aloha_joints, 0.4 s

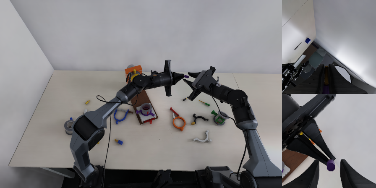R joints -5 69 -69 54 43 -87, 348 -157 389, 74 58 -35, 68 -59 44, 28. L joints -43 106 -96 -71 27 -50, 377 -130 368, 41 -89 -22, 61 9 79, 5. Camera -117 41 929, 57 2 -82, 3 -100 0
[-0.748, 1.852, -1.682, -1.246, 0.465, -0.872, 0.05, -0.086, 1.208, -1.203, 0.946, 0.757, -1.515, 0.29]

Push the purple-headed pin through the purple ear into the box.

[-0.748, 1.852, -1.682, -1.246, 0.465, -0.872, 0.00, -0.051, 1.241, -1.222, 0.927, 0.721, -1.503, 0.28]
